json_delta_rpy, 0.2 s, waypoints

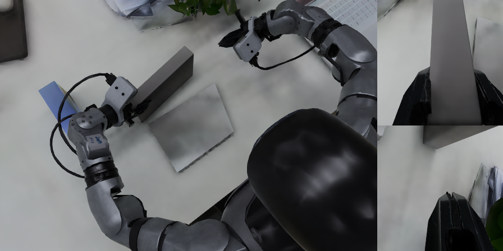R 357 -182 91, 46 60 -65, 72 18 67, 0. L 352 68 101, 13 -82 -56, -99 -16 1, 31. Camera 90 121 771, 20 -14 -97, -59 -81 0

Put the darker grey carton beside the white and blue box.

{"right": {"position": {"x": 0.0, "y": 0.1, "z": -0.1}}, "left": {"position": {"x": 4.0, "y": 48.0, "z": 13.7}, "rotation": {"roll": -0.6, "pitch": 0.0, "yaw": 13.4}, "grip": 0.00}}
